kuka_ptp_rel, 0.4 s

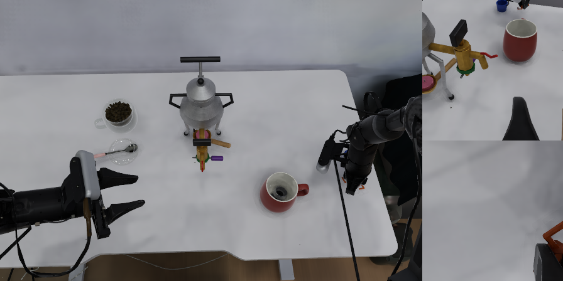R joints -8 134 -62 -30 30 -40, 313 -399 47, -12 -23 -97, 87 -49 1, 10. L joints 7 96 -17 84 -62 -15, 222 133 260, 28 -86 -42, -95 -31 0, 43. Camera -1 0 850, 49 -2 -87, -4 -100 1

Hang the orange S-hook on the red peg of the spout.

R: PTP_REL {A1 4.81, A2 -1.91, A3 0.69, A4 7.81, A5 -2.44, A6 1.07}
R: GRIP(0.0)
L: GRIP(43.3)
